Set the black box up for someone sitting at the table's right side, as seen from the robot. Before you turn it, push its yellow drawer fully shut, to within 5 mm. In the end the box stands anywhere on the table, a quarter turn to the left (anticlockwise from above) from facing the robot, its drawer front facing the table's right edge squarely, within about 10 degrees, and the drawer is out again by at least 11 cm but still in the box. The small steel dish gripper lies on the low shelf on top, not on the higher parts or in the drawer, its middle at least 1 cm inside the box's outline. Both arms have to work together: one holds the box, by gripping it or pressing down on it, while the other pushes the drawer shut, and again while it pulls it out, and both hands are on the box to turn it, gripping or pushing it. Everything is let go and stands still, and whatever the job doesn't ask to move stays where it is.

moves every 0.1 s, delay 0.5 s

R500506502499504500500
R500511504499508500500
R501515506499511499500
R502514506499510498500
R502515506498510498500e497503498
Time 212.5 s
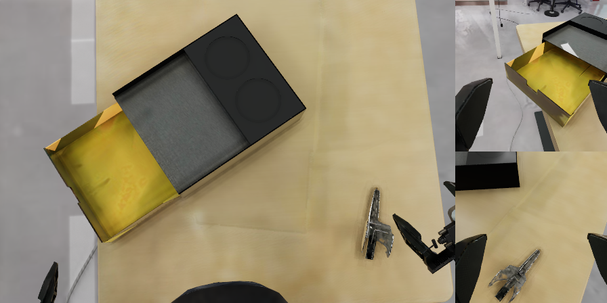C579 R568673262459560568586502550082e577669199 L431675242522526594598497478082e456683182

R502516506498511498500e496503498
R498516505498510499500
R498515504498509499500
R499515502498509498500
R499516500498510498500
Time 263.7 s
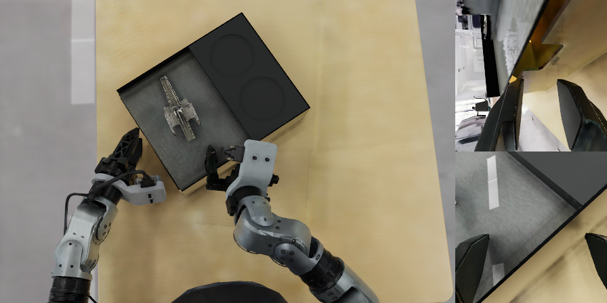C579 R503707286483563576593536491078e547687224 L462710293532537587499592461028e443683209

R502508495497500498500 L491498500493485501500
R502508496497499498500 L494497500493485501500
R503508496497500498500 L494498499496490501500
R502508495497499498500 L495499498498495501500
R502508495498499498500 L496501499
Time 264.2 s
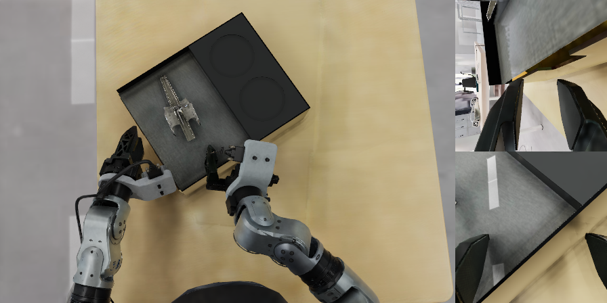C579 R503707286483563576593537491078e547687224 L461708294514544589510588454028e448686207

R501508495498499498500 L497501499
R502509496497500498500 L497501499
R502508496497500497500 L497501499
R502508496497500497500 L497501499
R503508496497500497500 L498501499
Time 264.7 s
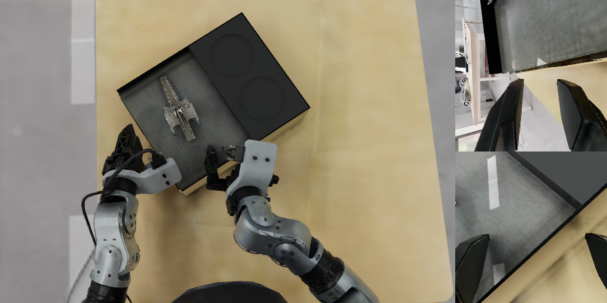C579 R503707286482563576592537491078e547687224 L460707294504549587516586451028e452688208

R503508495497500497500
R503508495497500497500
R503508495497500497500
R503508495497500497500 L502500501
R503509495497500497500 L503500502
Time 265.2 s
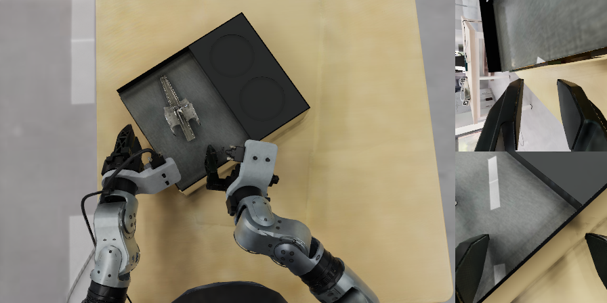C579 R503707286482563576592537491078e547687224 L460707294503549587516586451028e452688208

R503509495497500497500 L505500503
R503509496497500497500 L506501504
R503508495497500497500 L506501504
R503508495497500497500 L506501504
R503508495497500498500 L505500503
R503508495497500497500 L504502502
R503509495497500497500 L503502502
R503509495497500497500 L503503501
R503509495497500497500 L503503501
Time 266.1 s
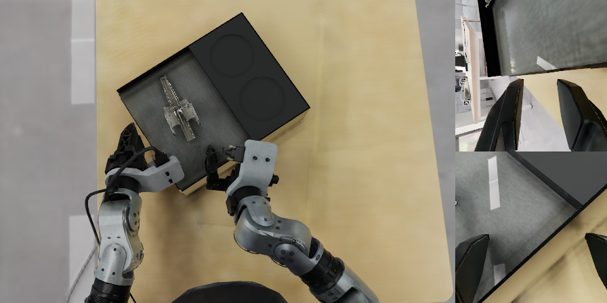C579 R503707286482563576592537491078e547687224 L461707295503549587515586451028e453689209

R503508495497500497500 L503504500
R503508495497500498500 L503505499
R503508495497500498500 L503505499
R503509495497500497500 L504505499
R503509495497500497500 L503504499
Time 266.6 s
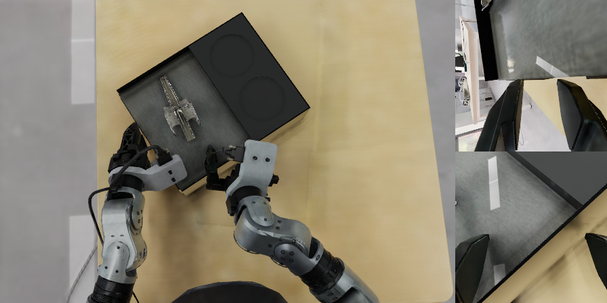C579 R503707286482563576592537491078e547687224 L462708295502550587515586451028e453689210

R503509495497500497500 L503504498
R503508495497500498500 L503504498
R502508495497499498500 L504504498
R503508495497500498500 L503504498
R502509495497500497500 L503504499
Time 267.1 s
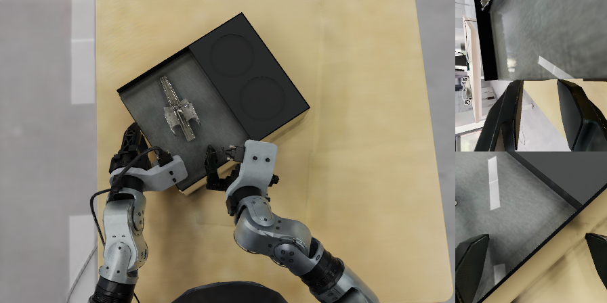C579 R503707286482563576592537491078e547687224 L462709295502548588515586452028e454689209

R503508495497500497500 L502503499
R503509495497500497500 L502502499
R503508495497499498500 L498503497
R503509495497500497500 L494503494
R502508495497500498500 L490503491
R503509495497500497500 L485503489
R503508495497500497500 L484503489
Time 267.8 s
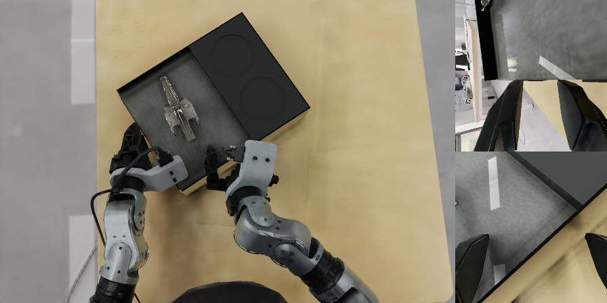C579 R503707286482563576592537491078e547687224 L462709295502548588515587453029e453689209

R503509495497500497500 L483503489
R503509495497500497500 L483503489
R503509495497500497500 L483503488
R503508495497500497500 L486503490
R503508495497500497500 L486503490
R503508495497500497500 L485504490
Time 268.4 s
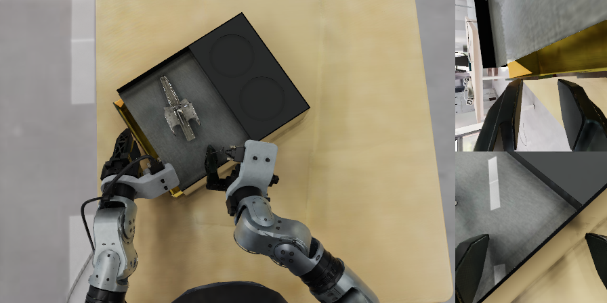C579 R503707286482563576592537491078e547687224 L458709292503547588514587453029e451688205

R503508495497500497500 L483504488
R503509495497500497500 L482504488
R503509495497500497500 L482504488
R503509496497500497500 L482504488
R503508495497500497500 L485504490
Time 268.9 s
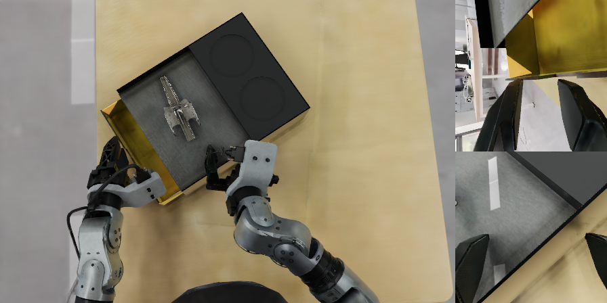C579 R503707286482562576592537491078e547687224 L453709289503547588515587453029e448686202

R503508495497500497500 L484504490
R503508495497500498500 L483504489
R503509495497500497500 L481504487
R503509495497500497500 L481504487
R503509495496500497500 L481504488
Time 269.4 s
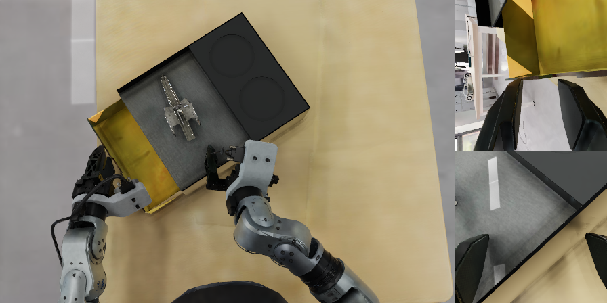C579 R503707286482562576592537491078e547687224 L447709285503547588515587453029e445683197

R503508495497500498500 L482504488
R503508495497500498500 L483504489
R503508495497500497500 L484504489498498501500
R502509495497499497500 L485504490498498501500
R503509495497500497500 L486505490497498501500
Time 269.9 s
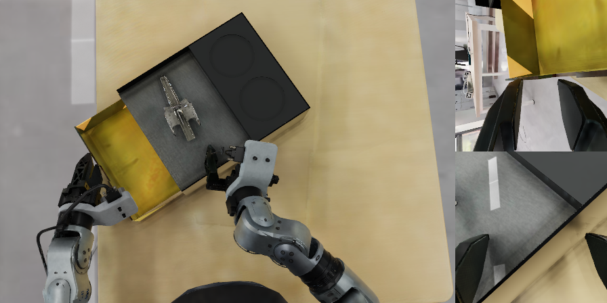C579 R503707286482562576592537491078e547687224 L442709282504546588515587454029e443681195

R502508495497500498500 L487505491497498500500
R502508495497500498500 L487505491497498500500
R503508495497499497500 L487505492497498500500
R503509495497500497500 L487505492497498500500
R502508495497500498500 L488505492497498501500
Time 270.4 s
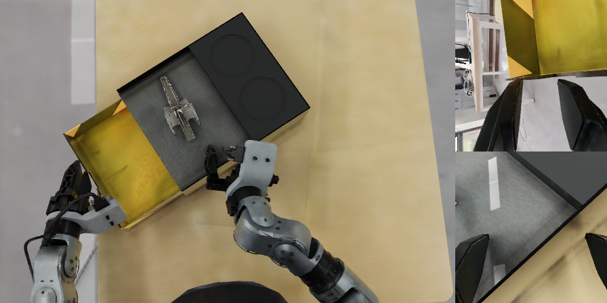C579 R503707286482562576592537491078e547687224 L437709278503546589514588454029e441679192

R503509495497500497500 L488504492498498501500
R503508495497499497500 L488504492498498501500
R503508495497500497500 L488505492497498500500
R502508495496500498500 L488505492497498500500
R503508495497500497500 L488505492497498501500
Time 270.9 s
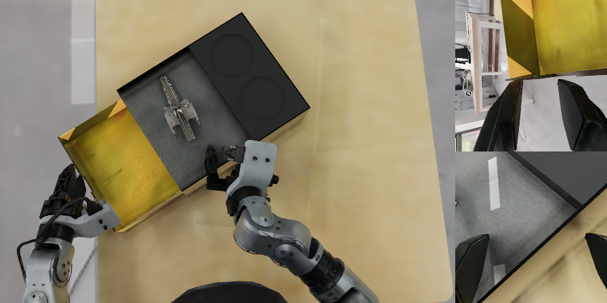C579 R503707286482562576592537491078e547687224 L435709277504546589515587454029e440678191

R503509495497500497500 L488504492497497501500
R503509495497499497500 L488504492497497501500
R503509495497500497500 L488505492497497501500
R502508495497500498500 L488505492497498501500
R503508495497500497500 L490505493497498501500
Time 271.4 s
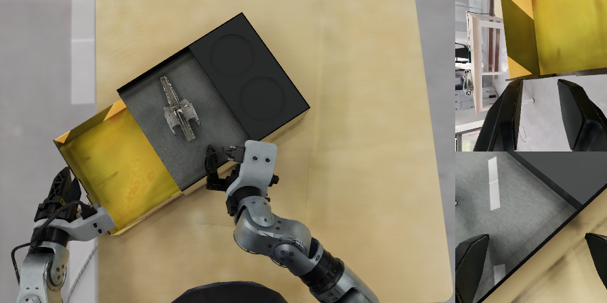C579 R503707286482562576592537491078e547687224 L433709276505546589515588454029e439677190

R503508495497499497500 L491504494497498501500
R503509495497499497500 L492504495497498500500
R502509495496500498500 L492504495497498500500
R503508495497500497500 L492504495497498501500
R503509495497500497500 L492504495497498501500
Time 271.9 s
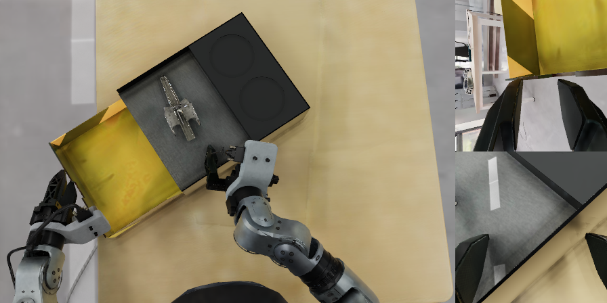C579 R503707286482562576592537491078e547687224 L432709275504546589514588454029e439676190

R503508495497499497500 L492505495497498501500
R503509495497500497500 L492505495497497501500
R502508495497500498500 L493504495497497501500
R502508495497500497500 L489504493497498501500
R503509495497500497500 L486504490497498501500
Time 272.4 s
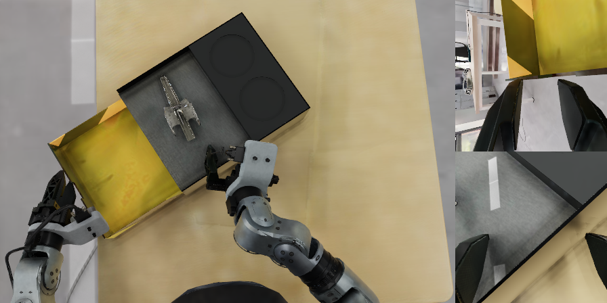C579 R503707286482562576592537491078e547687224 L431709274505546589515587454029e438675190

R503509495497500497500 L485497490497498501500
R503508495497499497500 L486491490498497501500
R503508495497499497500 L486494491
R502508495496500498500 L485493495
R502508495497500497500 L492493504503499501472
R503509495497500497500 L499496508503499501472
R503509495497499497500 L502496509502499501485
R503508495497499497500 L505497509500498498500
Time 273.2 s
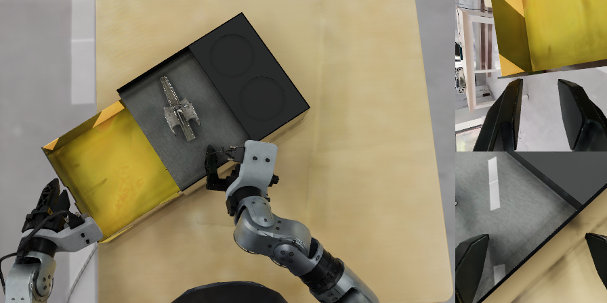C579 R503707286482562576592537491078e547687224 L428711270504552585516584448029e438674188

R502508495497500498500 L506495510498497494500
R503508495497500497500 L508494512497497491500
R503508495497500497500 L509493512497497490500
R503509495496500497500 L510493512497497490500
R502509495496500498500 L510494513496497490500
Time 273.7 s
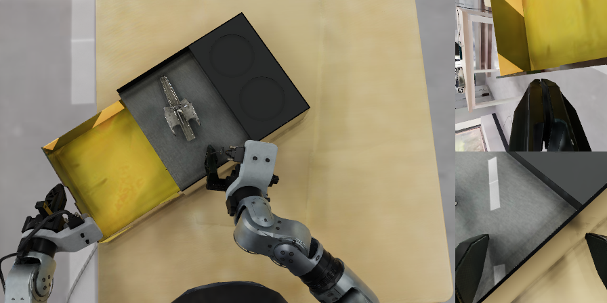C579 R503707286482562576592537491078e547687224 L429711271504551586516584449000e438675189

R503509495497500497500 L510494513496497490500
R503508495497499497500 L510494513496497490500
R503508495497499497500 L510494512497497490500
R502508495497500498500 L510494512497497490500
R502509495497500498500 L510495512496497490500
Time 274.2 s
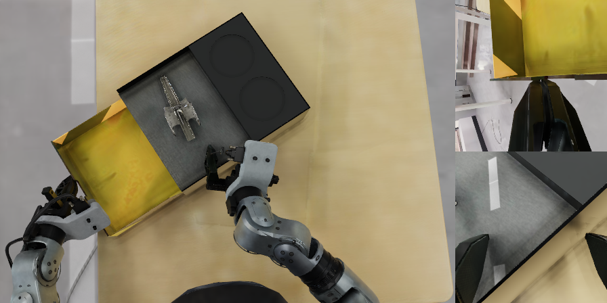C579 R503707286482562576592537491078e547687224 L435711276510557581529577443000e439677193

R503508495497500497500 L510495512496497490500
R503509495497500497500 L510495512496497490500
R503508495496499497500 L511495512496497489500
R503509495496499497500 L511495513496497489500
R502509495497500497500 L510495513496497490500
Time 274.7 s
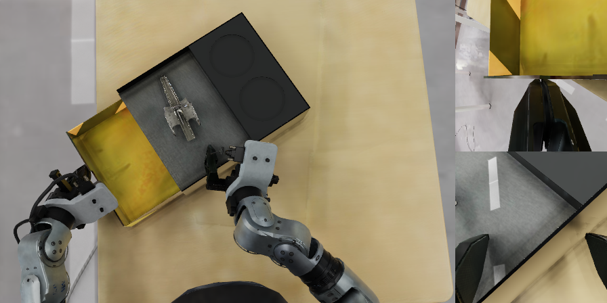C579 R503707286482562576592537491078e547687224 L440711280516561577541567438000e439679198

R502509494496500498500 L509496512496497490500
R503508495497500498500 L509496512496496490500
R503508495497500498500 L510496512496496489500
R502509495497499498500 L509496512496497490500
R502509495497500498500 L505496509497498493500
